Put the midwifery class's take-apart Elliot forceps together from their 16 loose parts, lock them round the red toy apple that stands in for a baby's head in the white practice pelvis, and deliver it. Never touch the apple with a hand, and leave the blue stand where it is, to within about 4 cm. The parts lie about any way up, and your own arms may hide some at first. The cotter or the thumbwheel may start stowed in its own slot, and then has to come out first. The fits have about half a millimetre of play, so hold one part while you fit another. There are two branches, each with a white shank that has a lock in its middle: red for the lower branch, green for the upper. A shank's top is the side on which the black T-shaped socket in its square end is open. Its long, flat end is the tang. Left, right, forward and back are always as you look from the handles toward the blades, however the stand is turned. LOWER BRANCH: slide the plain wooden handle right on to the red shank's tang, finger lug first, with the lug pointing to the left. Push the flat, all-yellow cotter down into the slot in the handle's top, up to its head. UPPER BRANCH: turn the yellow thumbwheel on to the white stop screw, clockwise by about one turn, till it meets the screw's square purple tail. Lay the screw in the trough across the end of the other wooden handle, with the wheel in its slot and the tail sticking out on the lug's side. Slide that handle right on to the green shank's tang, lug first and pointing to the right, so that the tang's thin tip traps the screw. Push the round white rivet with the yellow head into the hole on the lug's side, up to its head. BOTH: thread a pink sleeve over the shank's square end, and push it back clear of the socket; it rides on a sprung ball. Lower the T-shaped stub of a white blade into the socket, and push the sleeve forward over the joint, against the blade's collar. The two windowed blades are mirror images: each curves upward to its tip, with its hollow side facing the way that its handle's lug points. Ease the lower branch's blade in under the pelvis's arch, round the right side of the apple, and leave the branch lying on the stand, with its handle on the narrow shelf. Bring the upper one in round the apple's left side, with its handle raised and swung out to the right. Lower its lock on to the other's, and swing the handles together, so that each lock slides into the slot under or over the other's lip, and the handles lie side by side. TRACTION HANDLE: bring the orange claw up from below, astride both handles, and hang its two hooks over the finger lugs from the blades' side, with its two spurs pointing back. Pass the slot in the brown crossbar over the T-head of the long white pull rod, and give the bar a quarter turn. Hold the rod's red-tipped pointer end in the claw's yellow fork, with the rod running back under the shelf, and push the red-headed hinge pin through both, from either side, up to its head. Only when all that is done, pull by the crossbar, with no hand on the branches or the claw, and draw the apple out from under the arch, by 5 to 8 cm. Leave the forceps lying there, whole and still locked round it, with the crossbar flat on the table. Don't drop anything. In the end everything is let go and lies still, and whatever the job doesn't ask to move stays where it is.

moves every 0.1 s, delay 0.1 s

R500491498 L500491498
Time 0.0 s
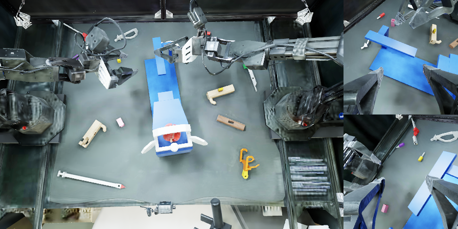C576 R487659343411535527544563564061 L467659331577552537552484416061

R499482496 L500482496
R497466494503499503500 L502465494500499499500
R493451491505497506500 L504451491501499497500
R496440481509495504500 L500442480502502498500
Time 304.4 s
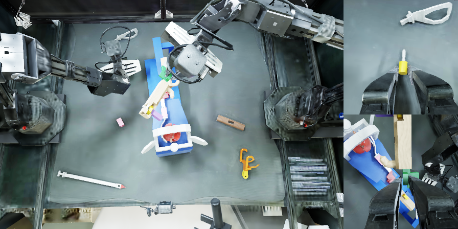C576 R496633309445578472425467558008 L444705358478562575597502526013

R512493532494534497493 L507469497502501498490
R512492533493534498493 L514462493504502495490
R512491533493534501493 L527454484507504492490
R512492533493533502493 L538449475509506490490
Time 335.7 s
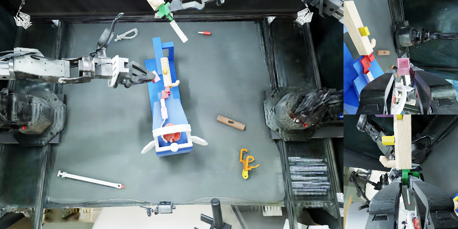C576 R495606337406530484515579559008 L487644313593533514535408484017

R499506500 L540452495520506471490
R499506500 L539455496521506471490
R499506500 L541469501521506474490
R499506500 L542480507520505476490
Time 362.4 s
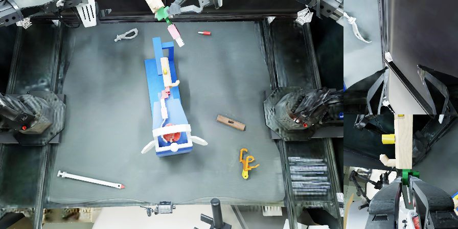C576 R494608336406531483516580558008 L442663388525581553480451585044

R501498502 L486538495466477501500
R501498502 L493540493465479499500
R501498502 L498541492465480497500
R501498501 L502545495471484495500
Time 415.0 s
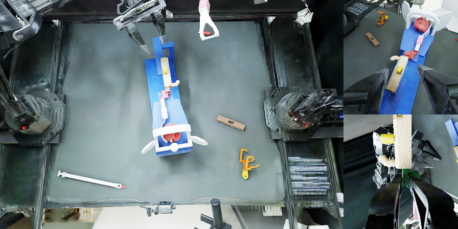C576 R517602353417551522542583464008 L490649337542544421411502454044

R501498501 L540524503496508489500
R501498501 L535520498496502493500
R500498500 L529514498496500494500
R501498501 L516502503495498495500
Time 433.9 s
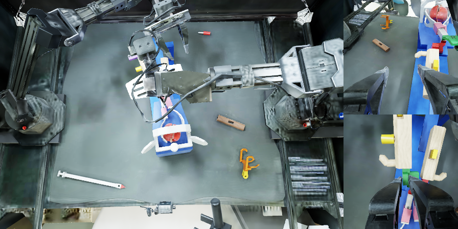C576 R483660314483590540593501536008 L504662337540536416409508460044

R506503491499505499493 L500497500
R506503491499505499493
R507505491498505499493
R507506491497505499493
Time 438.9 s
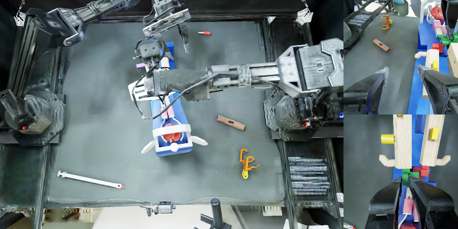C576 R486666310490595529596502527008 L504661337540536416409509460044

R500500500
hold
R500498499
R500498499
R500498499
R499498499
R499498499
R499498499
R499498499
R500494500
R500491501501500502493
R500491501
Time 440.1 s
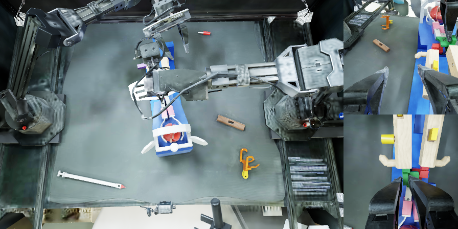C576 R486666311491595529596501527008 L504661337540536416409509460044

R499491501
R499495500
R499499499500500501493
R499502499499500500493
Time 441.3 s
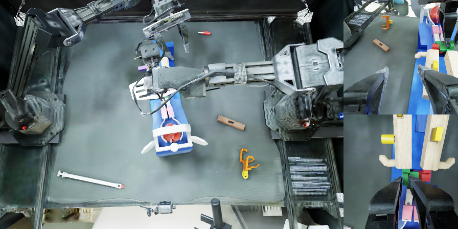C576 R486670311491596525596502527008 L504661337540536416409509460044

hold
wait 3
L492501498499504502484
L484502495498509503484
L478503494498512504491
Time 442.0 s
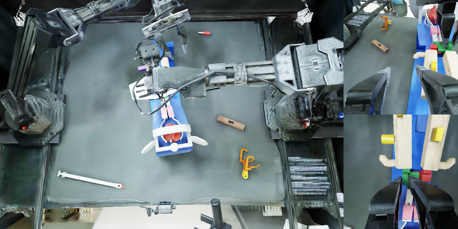C576 R486670311491596525596502527008 L502660336536536414407508464030

L476508494497514505500
L476513494497514506500
L476515494496515506500
L484518488497511505500
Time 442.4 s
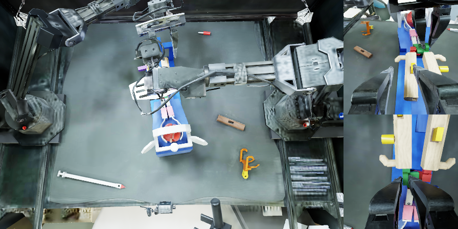C576 R486670311491596525596502527008 L494660333520534408402503480029

L493520483498506503500
L500522479499503503500
L501519477
L500511485
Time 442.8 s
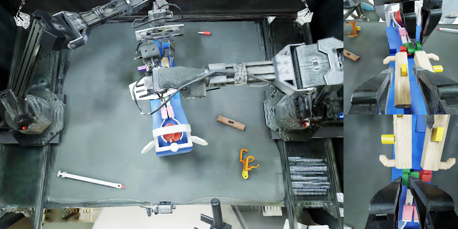C576 R486670311491596525596502527008 L493665328514533407401500485029

L499505493
L498502499
L498502500
L498503500
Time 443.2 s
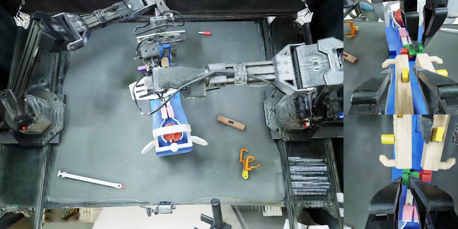C576 R486670311491596525596502527008 L493667325513533407401500486029

L498503500
L498502500
L498502500
L498503500
L498503500
L498502500
L498503501
L498502500
L498502500
hold
L499502500
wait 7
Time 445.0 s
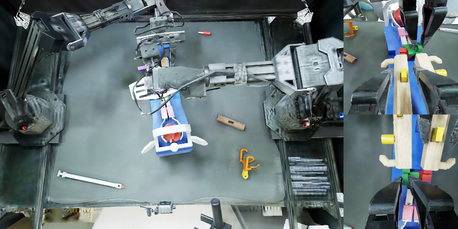C576 R486670311491596525596502527008 L493667325513533407401499486029

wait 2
L500501501500499500478
L500502500500500500478
L500501501500500500489
hold
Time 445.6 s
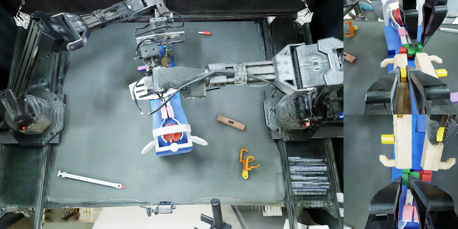C576 R486670311491596525596502527008 L493667325513533407401499486008

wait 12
L500502500
L500502500
L500502500
hold
L500502500
hold
hold
hold
R502501500500502499493
R505500500501505498493
R506500501501507498493
R507501501501507497493 L500500500500499500500
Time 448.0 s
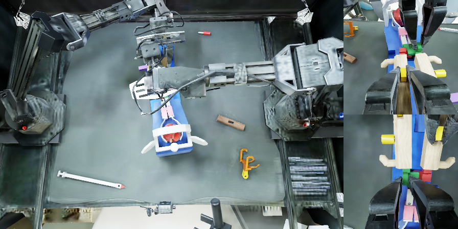C576 R486670311492596525597502524008 L493667325513533407401500486008

R507500502501507498493
R507500502501507498493
R506500502500505500493 L498500499
R505501500500503502493 L498499499
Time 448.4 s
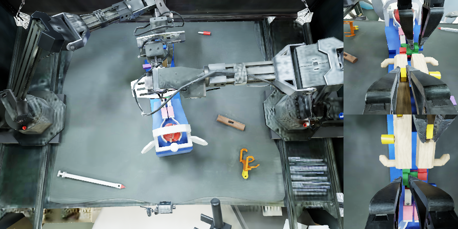C576 R488670312494596526599501517008 L493667325514533407401500485008

R504500500 L498499499
R504501500 L498499500
R503500500 L498499500
R503501500 L498499500
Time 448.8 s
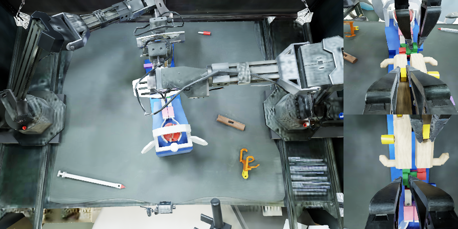C576 R488670312492596526599504515008 L493667325514533407401500485008

R503500500 L498499500
R503500500 L498499499
R503500500 L498498500
R503500500
R503500500
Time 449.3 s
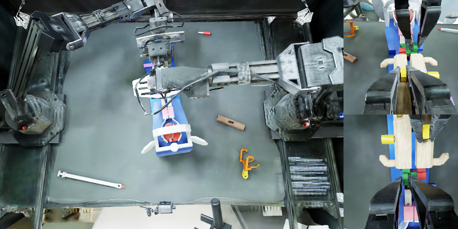C576 R488670312492596526599504515008 L493667325514533407401500485008

R503501500
R502501501
hold
hold
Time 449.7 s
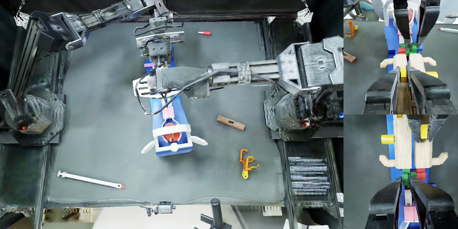C576 R488670312493596526599504514008 L492667325514533407401499485008

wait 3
R501500499 L500500500
R502501499500499498493
R502501499500498498493 L500500500500501500500
R501501499500498498493 L500500500500502500500
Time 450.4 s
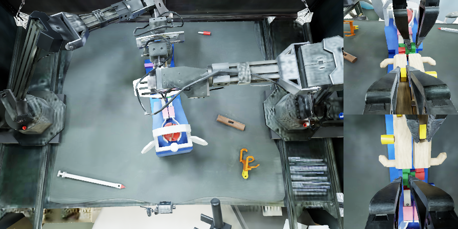C576 R489670312493596526599503515008 L493667325514533407401500485008

hold
hold
hold
hold
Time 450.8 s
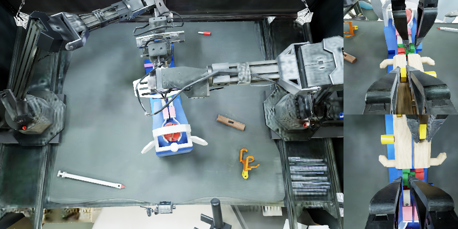C576 R489670312494596526599502516008 L492667325513534407401500486008

L500503501
L501503501
L500503500
L500502500
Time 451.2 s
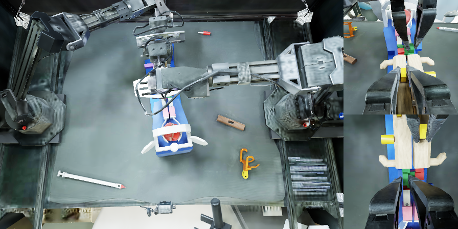C576 R489670312494596526599502516008 L492667325512534407401501487008

L501503500
L501502500
L500502500
L500503500
L500502500
L501503500
L501502500
R499501499 L500503500
R497500498 L500504501
R497501498500499499514 L501504500
R497500498500499500505 L501504500
R498500498 L500505500
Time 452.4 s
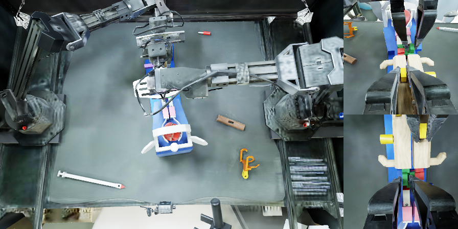C576 R489671312495596526599501516012 L492667325512534407401500487008

R497497499 L500504500
R496495500 L501504500
R496496500 L501504500
R496495499 L500504500
R496495500 L501504500
R496495500 L501505501
R497497500 L501504500
R497497500 L501504500
R497490499 L501504500499500500519
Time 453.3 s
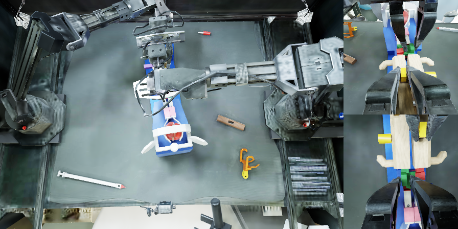C576 R489671312496596526599500516013 L492667325512534407401500487008

R497483499 L501504500499500500519
R497477500 L501504501500499500512
R498474500 L502503501
R497479499 L502503501
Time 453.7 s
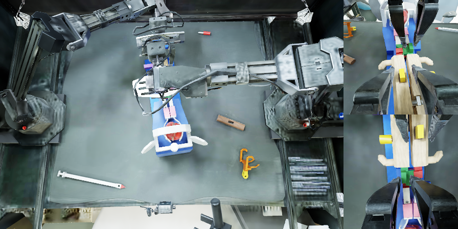C576 R490667312497596527599498516013 L492667325512534406401500488026

R497486499 L502503500
R496488499500500503500 L502503501
R496490499500499503500 L502503500
R496490499500499503500 L502503500
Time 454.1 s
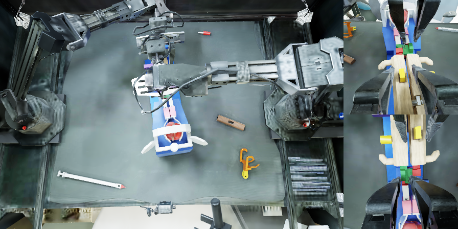C576 R490666312498596527599498516013 L492667325512534407401500488026

R497492499500500503500 L502502500
R497491499500500503500 L502502500
R497491499500500503500 L502502500
R497491498500499503500 L502502500
R497491499500499503500 L501503500
R497492499500500503500 L502502500
R496491499500500503500 L502502500
R497492499500500503500 L502502500
R497491499500499503500 L502503500
R497491499500499503500 L502502500
R497491499500500503500 L502503500
R497492499500500503500 L502502500
R497491499500500503500 L502502500
R497491499500499503531 L502503499499499500518
R497492499500499503531 L502503499499499500518
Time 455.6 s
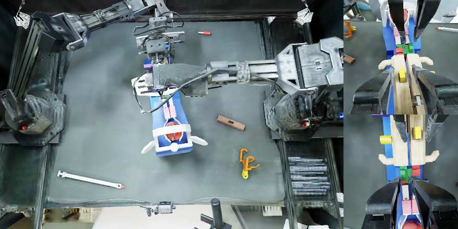C576 R490666312498596527599498516024 L492667325512534407401500488034

R497482499500500503519 L502503499499499500511
R497472499500500503500 L502503499
R504464492 L502503499
R512462485500500502500 L502503499
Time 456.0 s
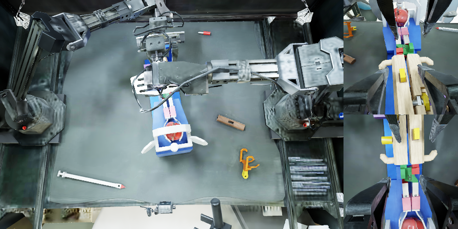C576 R490662312498596527599498515043 L492667325512534407401500487044

R525457475501501502500 L501497507
R534456468 L500492515
R544460464501502501500 L499484519500500500500
R550467464502503499500 L497480522501500499500
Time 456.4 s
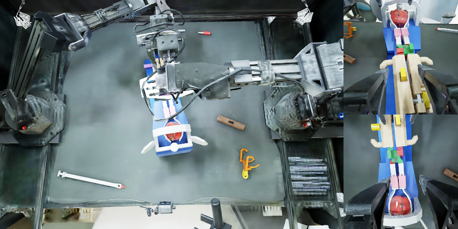C576 R501648302498596527599498514043 L492664328511533406401499488044

R553479463502503499500 L493475500504505497500
R554489461503503499500 L490471477507510496500
R551506460503503499500 L486467452511515495500
R548519459504502498500 L483465435513519493500
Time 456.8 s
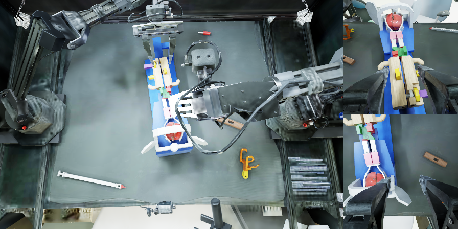C576 R518643290501596529599496509043 L489658327506538408400500494044

R544530460504502499500 L478472428513522493500
R541535461503501499500 L475480429513522493500
R541539463503501499500 L471490433512522493500
R541540464504501500500 L469495434512523492500
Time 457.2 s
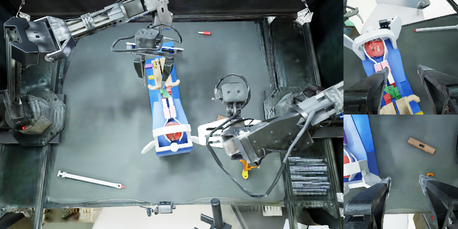C576 R536655275505594534600493505043 L481650300483553417403507524044

R543541466504501500500 L464502436511524492500
R544541467504501501500 L461507438511525492500
R546541469505501501500 L458513441511526492500
R547541469506501501500 L456517444510527492500
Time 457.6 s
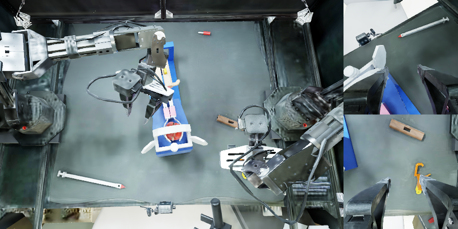C576 R551669264504592538600495501043 L469652278466566433416511553044

R540542466507501502500 L453523449510529491500
R533542462507501502500 L452527453509530491500
R515536462506500501500 L450532458509531491500
R500531464504500501500 L450536462508531491500
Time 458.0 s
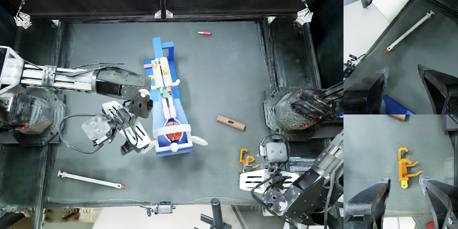C576 R563682251502589545600498500043 L454661260453576456442511581044

R493526480 L450540468507532490500
R495525494 L450544471507533490500
R498516499 L451547475506534490500
R500509502 L451550477505535491500
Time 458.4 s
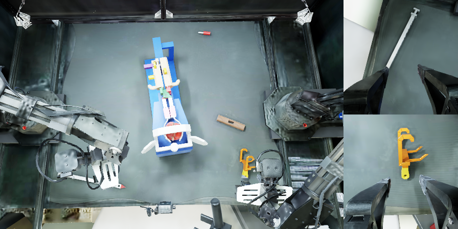C576 R561690246501589545600499499043 L437675248450585482480509598044

R501504503 L457548482504531492500
R501503503 L462546485504528493500
R501502502 L472540492503519495500
R501502502 L480536497502512498500
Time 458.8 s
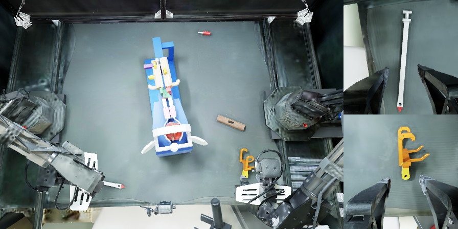C576 R561691246501589546600499499043 L424689241456590501514506599044

R501502502 L489524502502505500500
R501502502 L494515504502502501500
R501502501 L496509503
R501501502 L496508503
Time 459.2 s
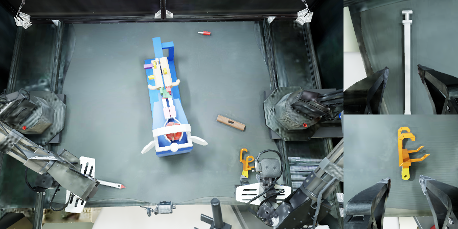C576 R561691246501589546600499499043 L422694240458591502517506598044

R501501502 L494507505502502501500
L492505507502502501500
L493504506
L495503503
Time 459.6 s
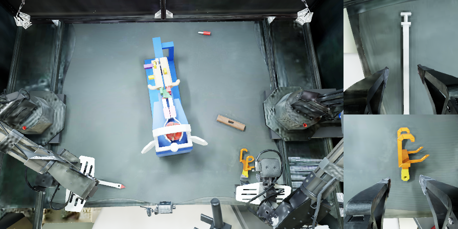C576 R562691246501589546600499499043 L421694241457590503517505598044

L496503502
L496503502
L497502502
L497502502
L497502502
L496503503
L497502502
L497502502
L497503502
L497503502
L497503502
R501509503500499500491 L497503502
R501517505500499500491 L497502502
R501521507500499501494 L497503502
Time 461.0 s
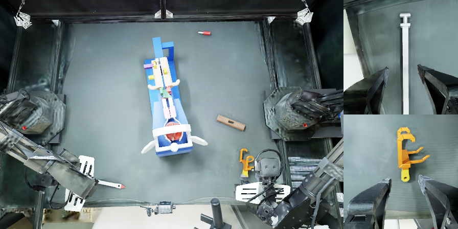C576 R562694247501589546600499500035 L421694241457590503517505598044

R501520507 L497503502
R501517506 L497503502
R500515506 L497502502
R500513505 L497503502
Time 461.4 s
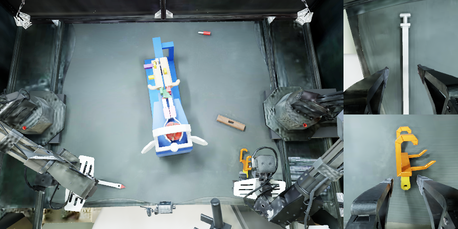C576 R562700250500589546600500500035 L421694241457590503517505598044

R500512505 L497503502
R500507503 L497502502
R500504502 L497503502
L497502502
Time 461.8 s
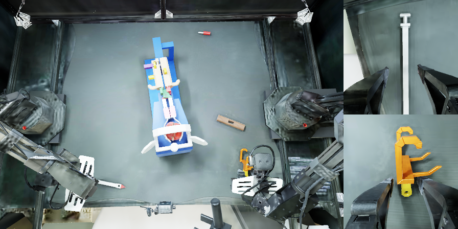C576 R562703251500589546600500500035 L421694241457590503517505598044

L497503502
L497503502
L497502502
L496503502
L497502502
L497503502
L497503502
L497502502
L497502502
L497503502
R501499500500500500465 L497503502
R500499500500500500465 L497503502
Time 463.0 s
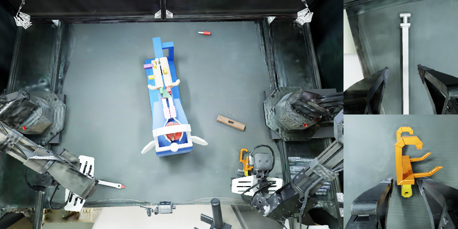C576 R562703251500589546600500500028 L421694241457590503517505598044

R500499500500500500480 L497503502
R500499500500500500488 L497502502
R500499499500500500488 L497503502
R500499500500500500488 L497503502
L497503502
L497503502
L497503502
L497503502
L498502502
L497502501
L497502501
L497502501
L498502502
L498502502
L498502502
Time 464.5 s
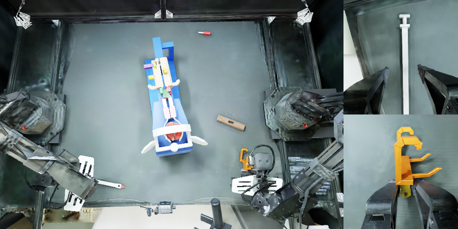C576 R562703251500589546600500500013 L421695242457590504518504598044

L498502501
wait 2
R500490500
R500479499
R493472507499502503490
R486469512498504506490
R476468529496509511490
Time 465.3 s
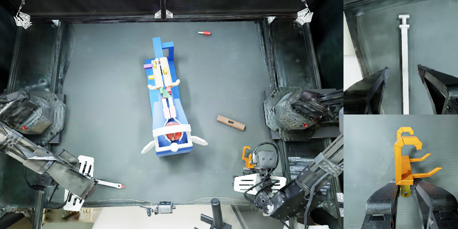C576 R561695253499589546600503497013 L420695242457590504518504598044

R472468543496513514490
R473469556495516516490
R477471562495516517490
R480487561493503515490
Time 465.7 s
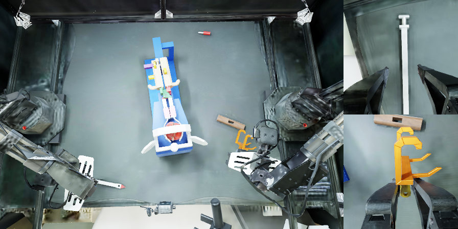C576 R552685268492591542597517481013 L420695242457590504518504598044

R481502559493491511490
R481517552495476506490
R482525548498467504490
R481524544502463503490
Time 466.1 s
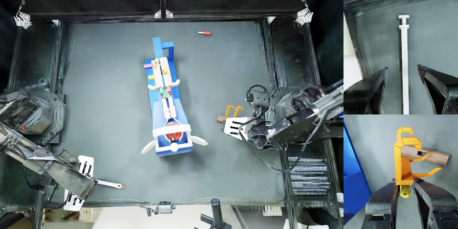C576 R545687291474592530596527499013 L420695242457590504518504598044

R480520543506462504490
R476513540509463505490
R474509538511463507490
R471504536513464509490
